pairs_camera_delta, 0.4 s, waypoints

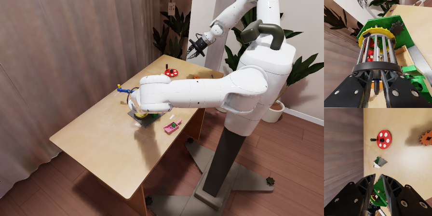R 175 -351 1286, -66 52 53, 70 68 21, 17. L -73 -84 1133, 13 -24 96, 50 85 14, 18. Camera 856, 0 -72 -69

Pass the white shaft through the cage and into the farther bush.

R: position x=+0 y=+0 z=+0 grip=-1 | L: position x=+7 y=-4 z=+5 rotation rx=+0.0 ry=+0.1 rz=-0.1 grip=-18
